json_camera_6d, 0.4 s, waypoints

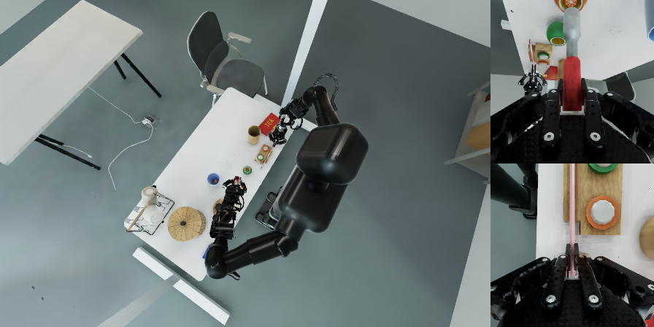R 200 -128 1364, -16 56 81, -87 -46 15, 7. L -43 88 1135, 17 -56 81, -97 -22 5, 26. Camera 1297, 0 -30 -95
{"right": {"position": [0.200, -0.128, 1.364], "rotation": [-0.458, 0.686, -0.565, -0.874, -0.463, 0.146], "gripper": 0.007}, "left": {"position": [-0.043, 0.088, 1.135], "rotation": [-0.155, 0.799, 0.581, -0.973, -0.225, 0.050], "gripper": 0.026}}

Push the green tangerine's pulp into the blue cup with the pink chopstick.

{"right": {"position": [0.199, -0.127, 1.365], "rotation": [-0.458, 0.686, -0.566, -0.874, -0.464, 0.144], "gripper": 0.030}, "left": {"position": [-0.043, 0.088, 1.135], "rotation": [-0.155, 0.800, 0.580, -0.973, -0.225, 0.050], "gripper": 0.006}}
